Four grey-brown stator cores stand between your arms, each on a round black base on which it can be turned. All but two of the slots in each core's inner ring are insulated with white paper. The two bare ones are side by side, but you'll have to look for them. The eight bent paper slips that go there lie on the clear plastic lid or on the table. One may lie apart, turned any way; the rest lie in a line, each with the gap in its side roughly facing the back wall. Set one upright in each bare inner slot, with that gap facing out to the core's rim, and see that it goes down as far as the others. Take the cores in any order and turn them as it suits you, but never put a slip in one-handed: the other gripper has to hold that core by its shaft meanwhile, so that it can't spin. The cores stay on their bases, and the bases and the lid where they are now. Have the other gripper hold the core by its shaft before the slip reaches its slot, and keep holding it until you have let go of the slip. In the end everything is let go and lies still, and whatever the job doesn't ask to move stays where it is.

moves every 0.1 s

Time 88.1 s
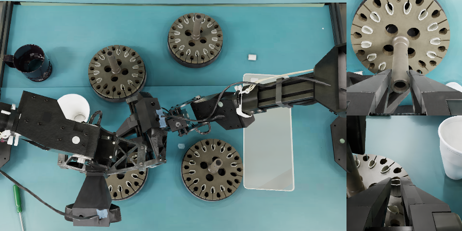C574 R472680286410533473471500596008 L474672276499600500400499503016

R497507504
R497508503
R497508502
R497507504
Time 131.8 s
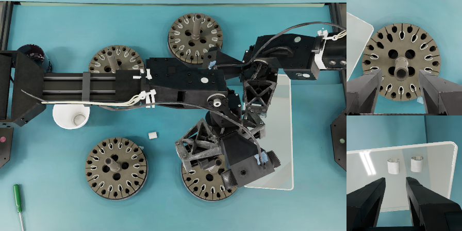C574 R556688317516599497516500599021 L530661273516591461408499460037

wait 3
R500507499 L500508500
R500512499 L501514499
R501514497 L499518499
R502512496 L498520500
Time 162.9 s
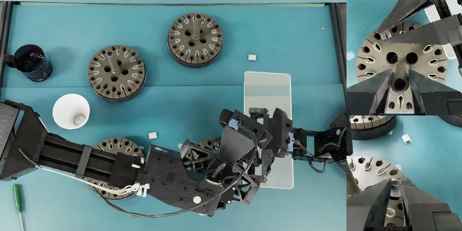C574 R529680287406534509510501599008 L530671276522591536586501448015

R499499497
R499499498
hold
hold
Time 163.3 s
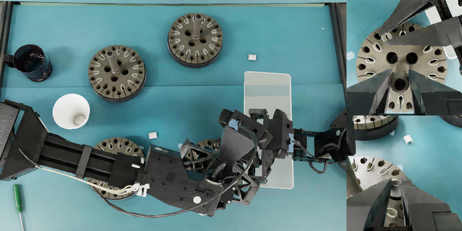C574 R529680286406533509509501600008 L530671276522591536586501448015

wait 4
R500503500
R499506500
R499506500
R499504500
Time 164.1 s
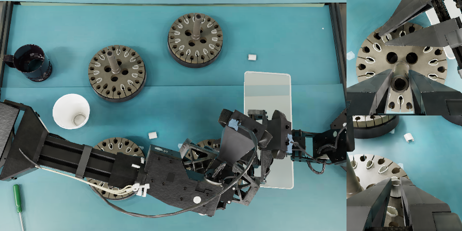C574 R529682286406533509509501600008 L530671276521591536586501448015

R500503500
R500502500
hold
hold
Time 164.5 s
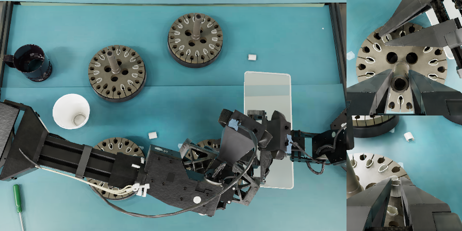C574 R529682286406533509509501600008 L530671276521591536586501448015

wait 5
R501501500
R502502500
R502503500
R501502500
hold
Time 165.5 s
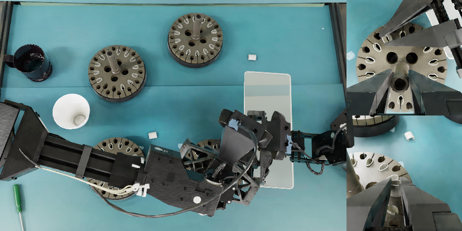C574 R529683286406533508509501600008 L530671276521591536586501448015

R501502500
hold
R500501500
R500502500
R499502500
R500503501
R500503501
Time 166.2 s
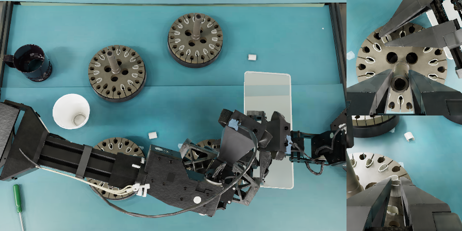C574 R529683286406532509509501600008 L530671276521591537586501449015

R501504501
R502504501
R501503501
R501502501
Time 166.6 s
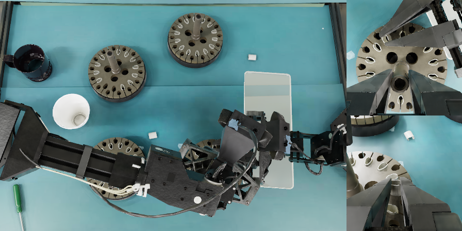C574 R529684286406532509509501600008 L530671276521591537586501449015

R502502501
hold
R501502501
R501502501
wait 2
R502501501
hold
R501501500500500500514
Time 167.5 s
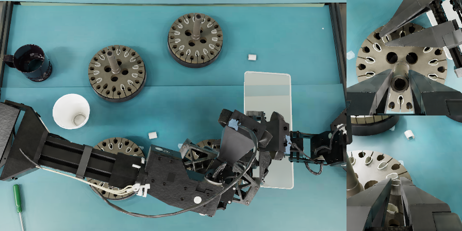C574 R529684286406533508509501600009 L530671276521591537586501449015

R501500500500500500514
R501500500500500500511
hold
hold
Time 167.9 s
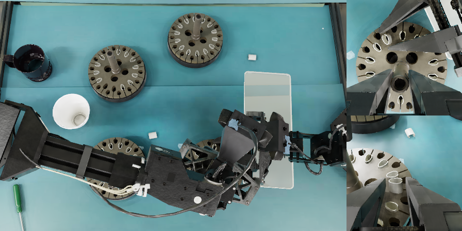C574 R529685286406533508509501600020 L530671276521591536586501449015

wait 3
R499498500
hold
hold
R500494500
R500489501
R500488500
R500489500
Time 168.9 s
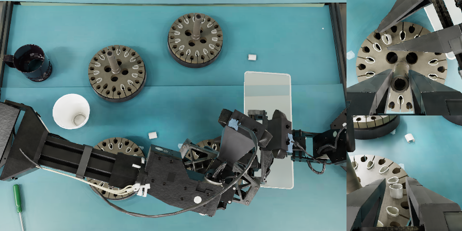C574 R529681286406533508509502600020 L530671276521591536586500449015

R500494501500501491500
R499497501499501483500
R497499500499501486480
R494497500499501495480
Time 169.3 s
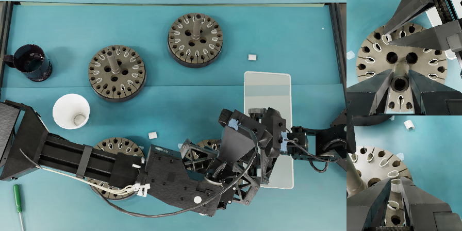C574 R530681286412547508510501600005 L530671276521591536586500449015

R494498501500501500492
R493498501
R493498500
R494499500
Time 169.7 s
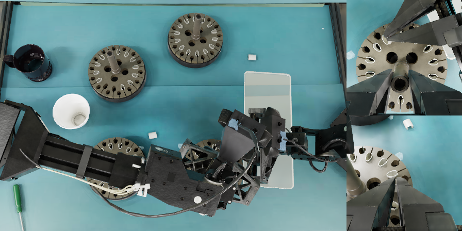C574 R530681286412547509511501599000 L530671276521591536586500449015

R494498500
R494498500
R494498499
R494499500
R495499500
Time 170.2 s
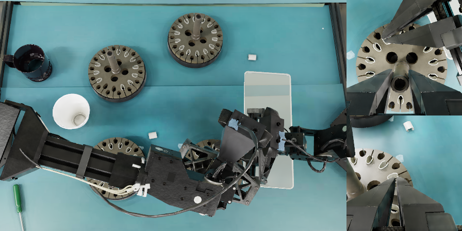C574 R529681286412546509511501599000 L530671276521591536586500449015

R497499501
R498499501
hold
hold
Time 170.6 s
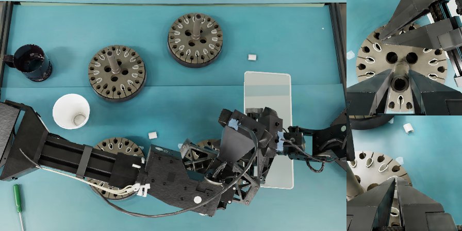C574 R529681286412546509511501599000 L530671276521591536586500449015

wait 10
R500501500
R499503500
R500503501
R500502500
R501502501
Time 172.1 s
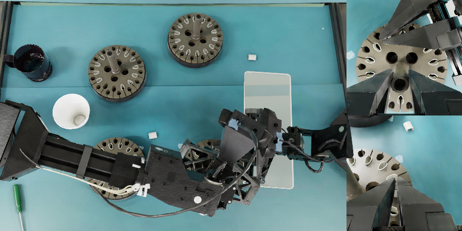C574 R529682286412546509510500599000 L530671276521591536586500449015

R501503500
R502504500
R502504500
R502506500
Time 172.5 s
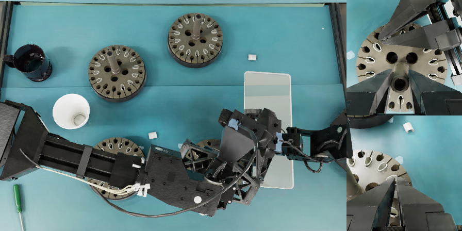C574 R528682286411545509510500599000 L530671276521591536586500449015

R502507500
R503509501
R503509500
R503508500
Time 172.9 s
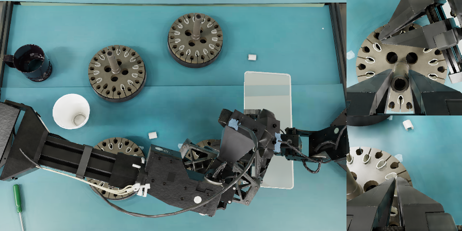C574 R528684286411546509510500599000 L530671276521591536586500449015

R502504500
R502499500
R502495500
R502494500
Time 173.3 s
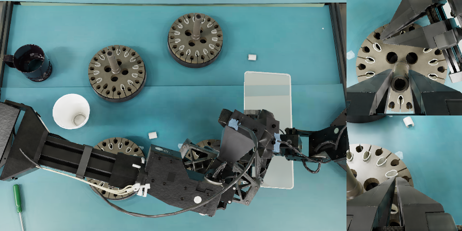C574 R529684286412547509510501599000 L530671276521591536586500449015

R503493500499500500521
R504494499500500500521
R504496500500500500515
R504497500
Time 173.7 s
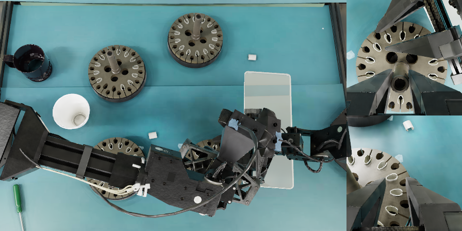C574 R529683286412546509510501599020 L530671276521591536586500449015

R504499500
R504499499
R504500500
R504500500
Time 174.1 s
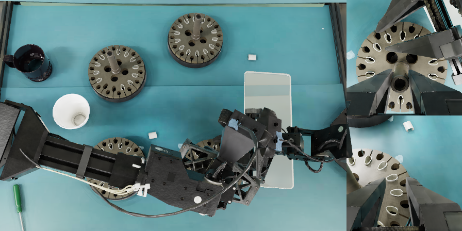C574 R529682286412546509510501599020 L530671276521591536586500449015

R504501500
R502500500
R501499500
hold
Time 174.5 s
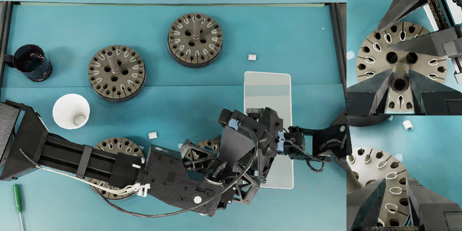C574 R529682286412546509510501599020 L530671276521591536586500449015

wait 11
R502496503496502498505 L500500500500500500523
R504493507491504495505 L500500500500500500523
R507491517488508493500 L500485501499503499518
R509491526487511491500 L499470502498507497500
